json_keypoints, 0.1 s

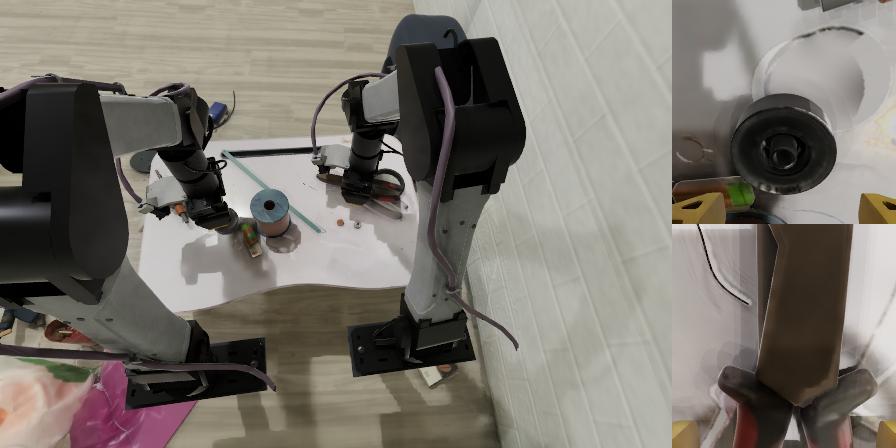R 352 -144 15, -1 0 -100, 95 -33 -1, 67. L 294 157 69, -1 -1 -100, 98 21 -1, 51. Camera -22 -4 650, 40 -11 -91, -13 -99 7
{"right": {"points": [353.9, -143.7, 134.5, 311.0, -130.1, 15.1, 393.1, -158.4, 14.0]}, "left": {"points": [294.8, 157.5, 188.6, 328.3, 164.2, 68.3, 259.2, 149.4, 68.9]}}

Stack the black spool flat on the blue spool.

{"right": {"points": [354.9, -144.0, 135.5, 332.7, -137.6, 15.7, 374.0, -151.8, 15.3]}, "left": {"points": [294.8, 157.5, 188.6, 341.8, 167.1, 68.1, 245.7, 146.5, 69.1]}}
